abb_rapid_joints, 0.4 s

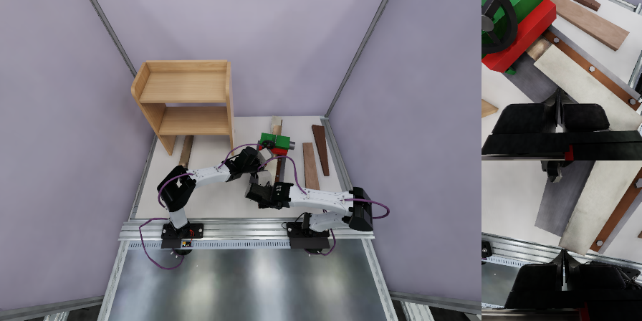R joints 73 73 55 -56 24 59, 111 -83 120, 48 12 -87, 19 -98 -3, 0. L joints -52 103 66 2 9 5, 281 -96 114, 38 -74 -56, -89 -46 1, 0. Camera -180 11 964, 52 1 -85, -1 -100 -1
T_ROB_R: MoveAbsJ [73.2,73.1,55.0,-55.8,24.2,58.9], vmax, fine, tool0;
T_ROB_R: g_MoveTo 0.0;
T_ROB_L: MoveAbsJ [-52.5,102.5,65.6,2.2,9.3,5.0], vmax, fine, tool0;
T_ROB_L: g_MoveTo 0.0;

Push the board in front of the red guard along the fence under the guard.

T_ROB_R: MoveAbsJ [66.2,74.2,55.0,-52.9,29.3,57.5], vmax, fine, tool0;
T_ROB_L: MoveAbsJ [-50.8,105.2,68.9,3.1,12.1,6.2], vmax, fine, tool0;
